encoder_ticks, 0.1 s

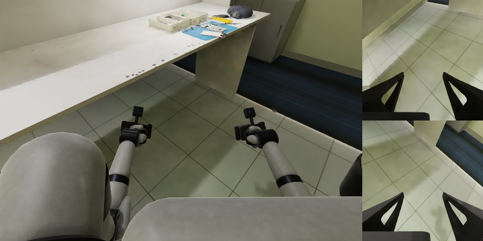R joints 6 15 -1 -98 1 40 -1, 592 -265 -298, 75 -9 -66, 4 -98 18, 89. L joints 5 13 0 -98 0 40 0, 598 275 -290, 75 13 -64, -1 -98 -20, 89. Torso joints 398. Base. Camera 63 62 317, 69 0 -72, 0 -100 0
2114,2213,2036,929,2057,2505,2039,89,2108,2201,2050,930,2048,2507,2051,89,398,0,0,2048

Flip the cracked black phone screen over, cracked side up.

2114,2213,2036,929,2057,2505,2039,89,2108,2201,2050,930,2049,2507,2051,89,398,6,-8,2057
